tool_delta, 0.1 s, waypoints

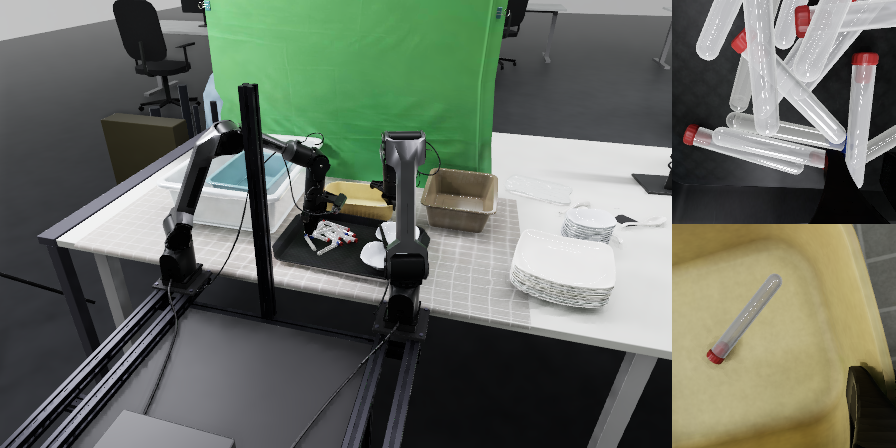R 183 717 1356, 10 94 32, 89 6 -45, 8. L -74 731 1235, -10 99 2, -28 -1 -96, 26. Camera 774, 0 50 87, 100 0 0

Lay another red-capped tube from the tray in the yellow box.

R500500501500500499494 L496498508500498500501
